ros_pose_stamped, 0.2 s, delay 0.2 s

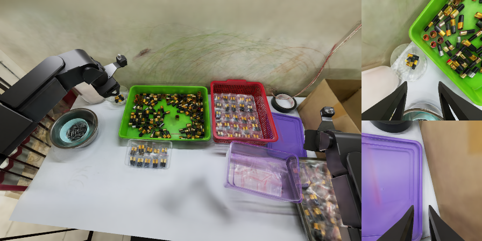R 447 -442 60, 42 -30 -86, -22 -95 22, 20. L 621 280 132, 33 -7 -94, -73 -65 -21, 44. Base. Camera 217 23 593, 50 1 -86, 0 -100 0
right_pose: {position: {x: 0.4473, y: -0.4417, z: 0.0600}, orientation: {x: 0.960, y: -0.085, z: 0.230, w: 0.134}}
right_gripper: {position: 0.0204}
left_pose: {position: {x: 0.6208, y: 0.2800, z: 0.1323}, orientation: {x: -0.894, y: 0.416, z: -0.164, w: 0.040}}
left_gripper: {position: 0.0444}
base: {forward: 0.0000, left: 0.0000, turn_left: 0.000}

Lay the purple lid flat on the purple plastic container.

right_pose: {position: {x: 0.4476, y: -0.4505, z: 0.0338}, orientation: {x: 0.962, y: -0.086, z: 0.223, w: 0.135}}
right_gripper: {position: 0.0215}
left_pose: {position: {x: 0.6188, y: 0.2847, z: 0.1349}, orientation: {x: -0.894, y: 0.415, z: -0.166, w: 0.043}}
left_gripper: {position: 0.0452}
base: {forward: 0.0000, left: 0.0000, turn_left: -0.001}
